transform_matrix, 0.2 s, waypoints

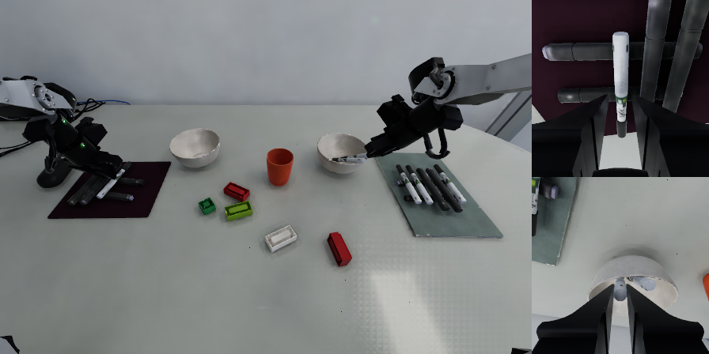R 471 -274 102, 39 21 -90, -47 88 0, 13. L 434 421 50, 21 -2 -98, 16 99 1, 24. Camera 30 -1 463, 70 0 -71, 1 -100 0
right matrix: -0.791 -0.469 0.393 0.471 -0.420 0.883 0.209 -0.274 -0.445 0.000 -0.895 0.102; gripper: 0.013
left matrix: -0.964 0.159 0.215 0.434 0.158 0.987 -0.022 0.421 -0.215 0.013 -0.976 0.050; gripper: 0.024

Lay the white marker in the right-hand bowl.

right matrix: -0.791 -0.468 0.394 0.471 -0.419 0.884 0.209 -0.274 -0.446 0.000 -0.895 0.102; gripper: 0.026
left matrix: -0.964 0.158 0.213 0.436 0.157 0.987 -0.022 0.423 -0.214 0.012 -0.977 0.035
